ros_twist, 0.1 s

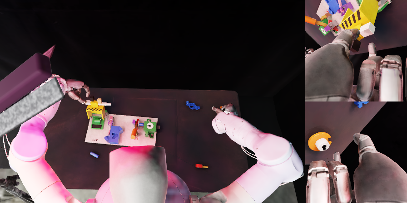R 506 -414 94, 41 28 -87, -12 96 25, 49, tips -56 -60 201, -53 -120 202, -28 -74 101, -8 -76 93, 11 -84 84. L 560 306 174, -32 -25 -91, 95 -7 -32, 31, tips -49 75 195, -47 115 195, -28 79 96, -7 80 91, 12 87 82. Camera 74 -35 1201, 41 -1 -91, -3 -100 0

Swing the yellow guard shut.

right_twist: {linear: {x: 0.006, y: -0.211, z: -0.054}, angular: {x: -1.07, y: -0.08, z: 0.47}}
right_gripper: {position: 0.049}
right_thumb: {thumb_x: 0.000, thumb_y: 0.000, thumb_z: 0.000}
right_index: {index_x: 0.000, index_y: 0.000, index_z: 0.000}
right_middle: {middle_x: 0.000, middle_y: 0.000, middle_z: 0.000}
right_ring: {ring_x: 0.000, ring_y: 0.000, ring_z: 0.000}
right_little: {little_x: 0.000, little_y: 0.000, little_z: 0.000}
left_twist: {linear: {x: 0.002, y: -0.004, z: 0.003}, angular: {x: 0.00, y: 0.00, z: 0.00}}
left_gripper: {position: 0.033}
left_thumb: {thumb_x: 0.000, thumb_y: 0.000, thumb_z: 0.000}
left_index: {index_x: 0.000, index_y: 0.000, index_z: 0.000}
left_middle: {middle_x: 0.000, middle_y: 0.000, middle_z: 0.000}
left_ring: {ring_x: 0.000, ring_y: 0.000, ring_z: 0.000}
left_little: {little_x: 0.000, little_y: 0.000, little_z: 0.000}
